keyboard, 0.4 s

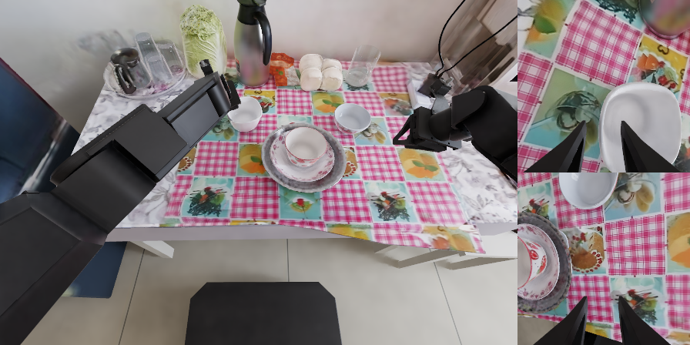R 340 428 329, -21 93 31, 96 26 -12, 30. L -98 506 519, 4 85 53, 93 -23 30, 34. Base. Camera 591, 1 87 50, 100 -1 0

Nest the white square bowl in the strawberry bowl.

L> d3 f12 w1
